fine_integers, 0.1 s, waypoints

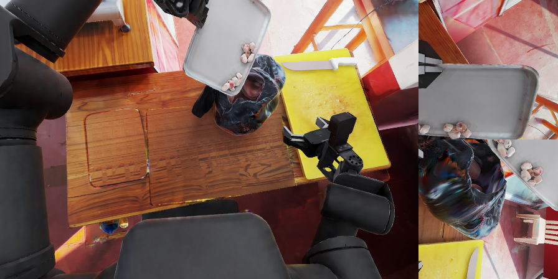R 364 -322 225, 79 23 -56, 28 -96 0, 107. L 597 -15 358, 31 -31 -90, -45 -88 15, 3. Camera 150 8 859, 24 -9 -97, -2 -100 9
36426,-32203,22538,-26404,-3699,-13976,10660,59700,-1499,35755,27799,-6186,5593,321

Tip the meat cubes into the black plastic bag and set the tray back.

36426,-32203,22538,-26404,-3699,-13976,10660,61866,-1963,34612,26802,-6123,5797,0
